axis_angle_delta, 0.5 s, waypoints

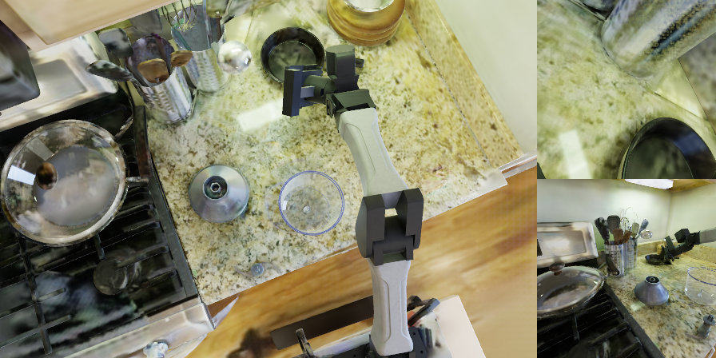R 652 -31 32, 64 55 -54, 76 -32 57, 44. Camera 246 165 903, 22 -7 -97, -33 -94 0

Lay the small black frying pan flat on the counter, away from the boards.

position: 1.0 0.2 -1.8; rotation: -0.28 0.74 -0.61 0.2; gripper: 4.4
